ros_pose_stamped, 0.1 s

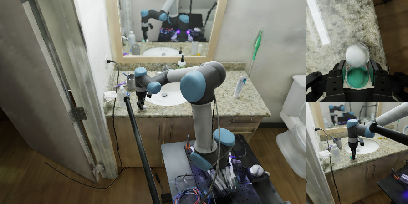R 416 404 46, 1 0 -100, -91 41 -1, 33. Camera -574 487 1015, 72 -12 -69, -16 -99 1
pose: {position: {x: 0.4163, y: 0.4039, z: 0.0463}, orientation: {x: -0.544, y: 0.839, z: -0.002, w: 0.003}}
gripper: {position: 0.0334}

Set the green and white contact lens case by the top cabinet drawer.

pose: {position: {x: 0.4460, y: 0.3429, z: 0.0478}, orientation: {x: -0.515, y: 0.857, z: -0.002, w: 0.003}}
gripper: {position: 0.0000}
